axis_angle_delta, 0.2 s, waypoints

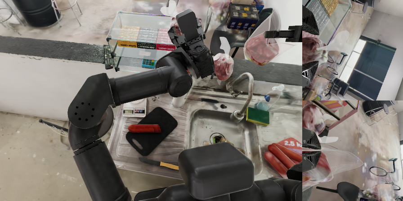R 585 -431 459, 77 18 -62, 8 -98 -19, 3. L 610 -54 535, 98 -2 -21, 7 -93 37, 54. Camera 36 147 977, 50 -7 -86, -15 -99 0

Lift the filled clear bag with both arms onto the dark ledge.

right position: 1.7 -3.9 -4.5; rotation: 0.22 -0.04 -0.97 2.6; gripper: 0.0
left position: 0.0 -0.6 0.7; rotation: -0.52 -0.24 0.82 2.0; gripper: 5.3
